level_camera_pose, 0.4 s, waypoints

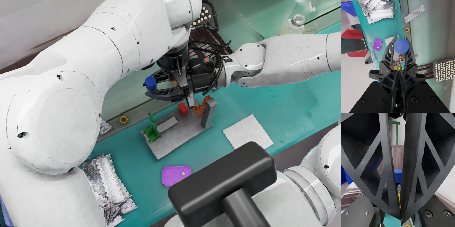R -48 769 357, -97 2 -24, -24 1 97, 24. L 10 730 374, 6 100 0, -33 2 94, 9. Camera 1071, 0 93 36, 100 0 0
R488692339403502476476501597024 L503682343506600500467502594009

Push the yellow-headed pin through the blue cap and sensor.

R488692339403502476476501597000 L502683343506600500467502594000
